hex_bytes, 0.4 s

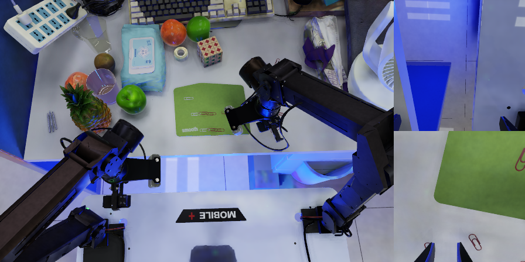R 170 828 306, 2 100 -1, -30 2 95, 20. L -189 795 145, -1 100 0, 3 0 -100, 86. Camera 871, -1 95 32, 100 1 0

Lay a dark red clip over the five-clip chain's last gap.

70175C8298018176B7C56800800800800800800011
